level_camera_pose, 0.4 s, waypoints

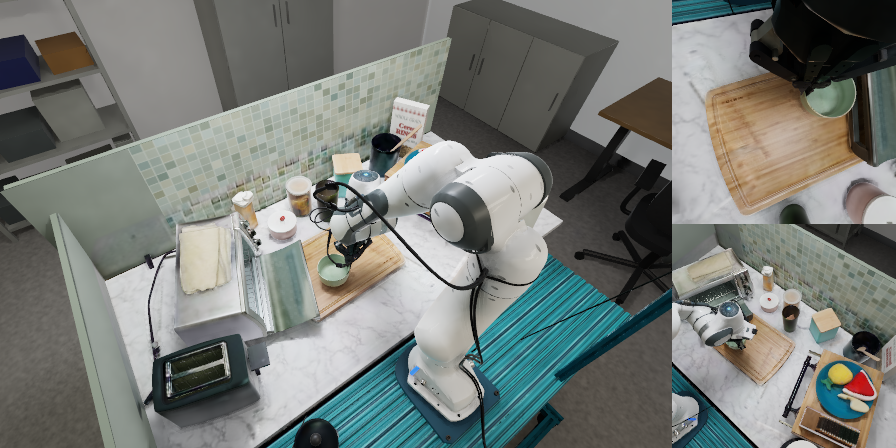R 41 1021 697, -10 99 -4, -95 -11 -28, 4. Camera 1100, 0 76 65, 100 0 0
R510755424490599496405489472004

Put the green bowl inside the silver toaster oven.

R503733424490599498404490473000
